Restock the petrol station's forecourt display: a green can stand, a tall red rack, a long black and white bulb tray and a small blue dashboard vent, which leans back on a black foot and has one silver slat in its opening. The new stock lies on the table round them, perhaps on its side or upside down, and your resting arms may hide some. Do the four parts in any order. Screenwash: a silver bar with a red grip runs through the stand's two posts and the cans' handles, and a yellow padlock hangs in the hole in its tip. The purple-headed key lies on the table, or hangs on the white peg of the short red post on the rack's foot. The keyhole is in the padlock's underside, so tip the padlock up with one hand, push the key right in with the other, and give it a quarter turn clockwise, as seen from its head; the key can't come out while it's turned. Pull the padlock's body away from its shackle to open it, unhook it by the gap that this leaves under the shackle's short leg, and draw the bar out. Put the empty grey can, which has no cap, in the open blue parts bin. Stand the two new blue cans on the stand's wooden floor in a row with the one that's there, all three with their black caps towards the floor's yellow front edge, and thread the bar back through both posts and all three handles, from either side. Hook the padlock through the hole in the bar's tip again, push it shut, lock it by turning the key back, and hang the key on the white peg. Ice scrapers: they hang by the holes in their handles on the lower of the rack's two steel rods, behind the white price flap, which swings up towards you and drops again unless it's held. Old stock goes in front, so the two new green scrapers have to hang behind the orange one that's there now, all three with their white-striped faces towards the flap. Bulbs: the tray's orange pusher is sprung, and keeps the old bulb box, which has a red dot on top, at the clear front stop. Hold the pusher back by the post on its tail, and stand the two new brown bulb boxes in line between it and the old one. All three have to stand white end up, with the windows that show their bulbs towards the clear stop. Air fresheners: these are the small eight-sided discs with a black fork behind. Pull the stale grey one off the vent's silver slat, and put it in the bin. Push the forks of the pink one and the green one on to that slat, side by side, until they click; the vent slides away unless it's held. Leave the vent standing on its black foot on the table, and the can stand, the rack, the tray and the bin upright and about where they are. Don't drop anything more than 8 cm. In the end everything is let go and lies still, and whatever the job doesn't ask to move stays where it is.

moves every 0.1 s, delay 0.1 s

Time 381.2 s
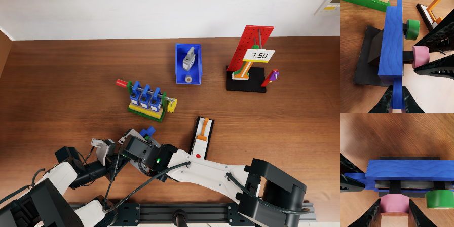C568 R474683290462587531562500578028 L464685286574550544567450444008

R497501505 L500503498
R499500504 L500503498
R499500504 L499503498
R499500504 L499503498
R499500503 L500503498
R499500503 L500503498
R499500504 L500503498
R499500504500500500514 L500503498
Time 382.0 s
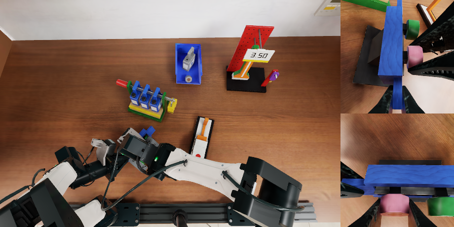C568 R473683291461587531562500578027 L464685286574550545567450444008

R499500503500500500514 L500503498
R500500503500500500510 L499503498
R502501500 L499503498
R502501499 L500503498
